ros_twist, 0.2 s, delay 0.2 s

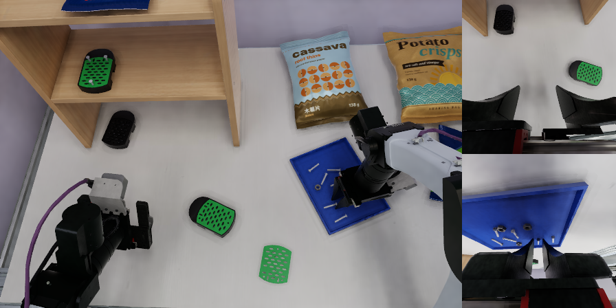R 297 -179 18, -4 10 -99, -95 -31 1, 18. L 234 269 88, 81 -9 -58, -11 -99 0, 82. Camera -14 -12 852, 46 9 -88, 4 -100 -8

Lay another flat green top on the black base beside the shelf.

right_twist: {linear: {x: -0.004, y: 0.001, z: -0.025}, angular: {x: -0.01, y: 0.08, z: -0.03}}
right_gripper: {position: 0.018}
left_twist: {linear: {x: 0.000, y: 0.000, z: 0.000}, angular: {x: 0.00, y: 0.00, z: 0.00}}
left_gripper: {position: 0.082}
